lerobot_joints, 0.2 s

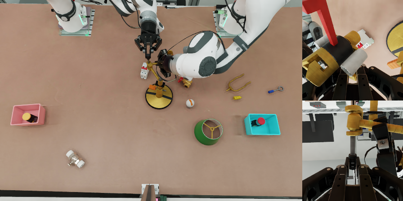R joints 46 26 31 -126 -110 85 -33, 391 -18 270, 100 1 0, -1 100 3, 16. L joints 8 37 -52 -104 -17 123 -142, 393 30 206, -48 -45 -75, 77 19 -61, 13. Camera 889 6 1027, -34 -1 -94, -1 100 0
{"right_j1.pos": 46.5, "right_j2.pos": 26.2, "right_j3.pos": 31.4, "right_j4.pos": -125.8, "right_j5.pos": -110.3, "right_j6.pos": 85.1, "right_j7.pos": -33.1, "right_grip.pos": 18, "left_j1.pos": 8.2, "left_j2.pos": 36.6, "left_j3.pos": -52.3, "left_j4.pos": -104.5, "left_j5.pos": -16.6, "left_j6.pos": 122.9, "left_j7.pos": -141.5, "left_grip.pos": 14}

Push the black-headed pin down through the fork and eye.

{"right_j1.pos": 46.4, "right_j2.pos": 29.0, "right_j3.pos": 31.3, "right_j4.pos": -125.0, "right_j5.pos": -109.5, "right_j6.pos": 86.4, "right_j7.pos": -33.5, "right_grip.pos": 0, "left_j1.pos": 8.7, "left_j2.pos": 36.4, "left_j3.pos": -52.8, "left_j4.pos": -105.5, "left_j5.pos": -17.1, "left_j6.pos": 123.9, "left_j7.pos": -140.8, "left_grip.pos": 0}
